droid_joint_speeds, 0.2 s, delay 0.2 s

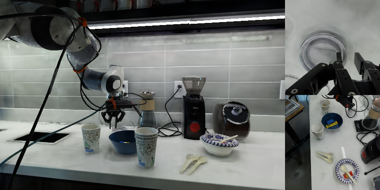R joints 19 40 21 -88 -6 133 -41, 578 462 59, 1 21 -98, -99 16 3, 28. Camera 250 -418 325, 51 85 -9, 86 -52 -1

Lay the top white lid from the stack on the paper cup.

[0.04, 0.06, -0.03, 0.05, -0.01, 0.01, 0.00, 0.67]
